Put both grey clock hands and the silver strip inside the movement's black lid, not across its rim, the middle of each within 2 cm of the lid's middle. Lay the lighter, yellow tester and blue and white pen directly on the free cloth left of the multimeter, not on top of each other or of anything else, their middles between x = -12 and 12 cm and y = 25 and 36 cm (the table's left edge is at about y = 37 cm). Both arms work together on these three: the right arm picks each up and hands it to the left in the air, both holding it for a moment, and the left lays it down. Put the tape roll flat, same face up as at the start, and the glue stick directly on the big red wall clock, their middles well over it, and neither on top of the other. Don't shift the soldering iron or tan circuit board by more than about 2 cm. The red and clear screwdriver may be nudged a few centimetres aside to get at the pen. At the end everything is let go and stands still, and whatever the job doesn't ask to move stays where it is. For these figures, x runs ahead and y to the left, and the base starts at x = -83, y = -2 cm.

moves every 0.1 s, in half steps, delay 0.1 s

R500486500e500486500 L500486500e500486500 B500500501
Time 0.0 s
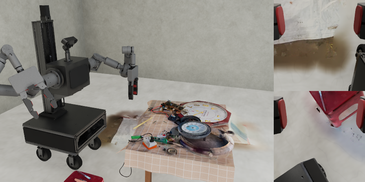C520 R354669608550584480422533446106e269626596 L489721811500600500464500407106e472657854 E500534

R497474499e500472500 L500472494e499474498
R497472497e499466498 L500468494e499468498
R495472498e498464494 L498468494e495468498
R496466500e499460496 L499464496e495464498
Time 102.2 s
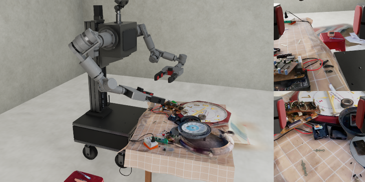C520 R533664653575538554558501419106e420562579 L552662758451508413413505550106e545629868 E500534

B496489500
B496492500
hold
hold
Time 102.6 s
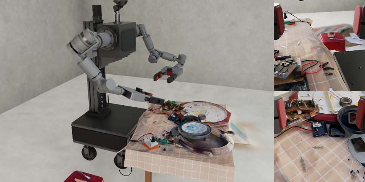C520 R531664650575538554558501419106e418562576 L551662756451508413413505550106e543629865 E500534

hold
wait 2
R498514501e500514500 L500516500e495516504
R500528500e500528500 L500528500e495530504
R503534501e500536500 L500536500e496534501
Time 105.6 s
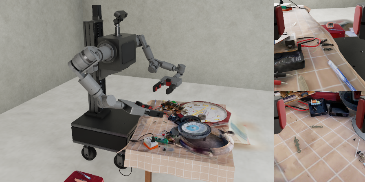C520 R531688650575538554558501419106e417586576 L549687755450508414414505551106e542653865 E500534

R498506501e500506500 L499506498e495508504
Re500504500 Le496508506
Re502502499 Le496508506
Re500502500 Le496508506
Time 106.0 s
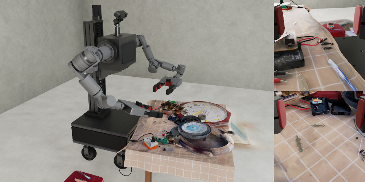C520 R531689650575538554558502419106e419587576 L549688756450508414414505550106e542653865 E500534

Re500502500 Le496506506
Re500502500 Le494508507
Le496508506
Le497506508
Le497506508
Le494508507
R497512514507490491500
R494522528515482483500
R485538549524476478500
R480546557526470473500
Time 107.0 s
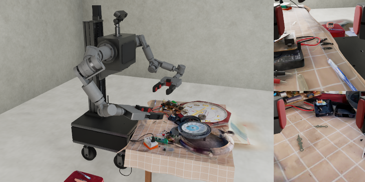C520 R531692651574532560563502422106e424594576 L549688755450508414414505551106e542653865 E500534

R481538555523474476500
R483524545519480482500
R491510525512490491500
R496502512
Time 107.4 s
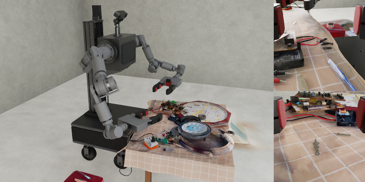C520 R528699662564507576577500436106e442625585 L549688756450508414414505550106e542653865 E500534

hold
hold
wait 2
R503528501
R506554504
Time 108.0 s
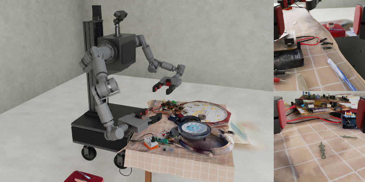C520 R528700663563506577577500437106e444628588 L549688756450508414414505550106e542653865 E500534

R505556507
R503550507500502500500
R502536506
R500526504
